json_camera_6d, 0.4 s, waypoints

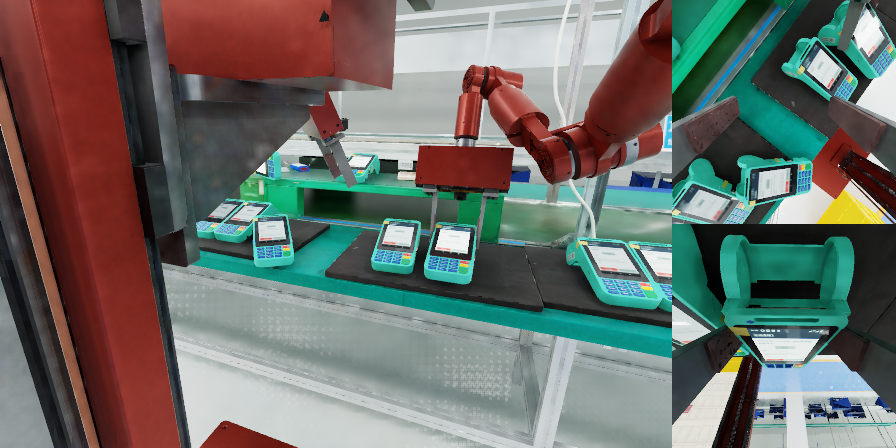R 219 28 660, -13 99 -3, 93 11 -36, 73. L 13 -99 722, 41 83 38, 27 29 -92, 93. Camera 284, 0 -95 -30
{"right": {"position": [0.219, 0.028, 0.660], "rotation": [0.351, 0.072, 0.934, 0.928, 0.106, -0.357], "gripper": 0.073}, "left": {"position": [0.013, -0.099, 0.722], "rotation": [0.871, -0.481, 0.102, 0.268, 0.291, -0.918], "gripper": 0.093}}

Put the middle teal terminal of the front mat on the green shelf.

{"right": {"position": [0.183, -0.051, 0.681], "rotation": [0.608, 0.144, 0.781, 0.756, 0.192, -0.625], "gripper": 0.055}, "left": {"position": [0.013, -0.099, 0.722], "rotation": [0.871, -0.481, 0.102, 0.268, 0.291, -0.918], "gripper": 0.094}}
